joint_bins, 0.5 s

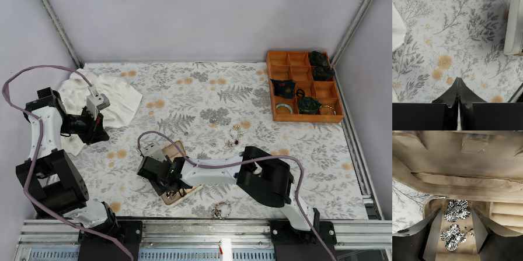R joints 73 123 85 -26 18 31, 169 142 24, 42 33 -85, 61 -79 0, 43. L joints 24 87 70 -69 47 69, 277 326 167, 35 -62 -70, -75 -63 19, 0. Camera -180 10 971, 51 2 -86, 1 -100 -2

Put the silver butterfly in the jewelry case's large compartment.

128 129 126 130 127 127 82 128 128 128 128 128 128 0
